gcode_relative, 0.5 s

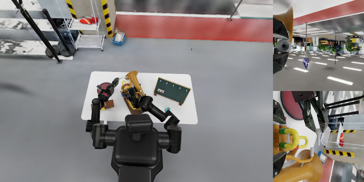R 522 127 173, 77 43 -47, 49 -87 0, 64. L 645 224 166, 86 -51 -1, 1 0 100, 29. Camera -147 -10 1415, 47 3 -88, 5 -100 -1

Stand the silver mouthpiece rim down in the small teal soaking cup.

T1 G91 G1 X-28.2 Y-27.8 Z39.2 A8.5 B3.4 C-4.7 S64.5
T2 G91 G1 X-25.2 Y-25.4 Z69.2 A0.8 B-0.4 C-5.4 S18.0
